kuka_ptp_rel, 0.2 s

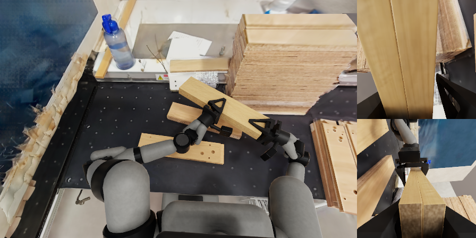R joints 24 23 31 -119 12 -78 -72, 345 -185 180, 41 91 5, 3 -7 100, 37. L joints -25 40 -66 -125 -60 28 1, 441 -89 168, 74 -67 -3, -2 3 -100, 60. Camera 43 61 738, 49 4 -87, 5 -100 -2

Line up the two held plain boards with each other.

R: PTP_REL {A1 0.04, A2 -0.06, A3 0.00, A4 0.20, A5 -0.43, A6 -0.11, A7 0.63}
R: GRIP(0.0)
L: PTP_REL {A1 1.42, A2 2.43, A3 -0.17, A4 -2.80, A5 -1.17, A6 0.63, A7 -0.24}
L: GRIP(89.7)
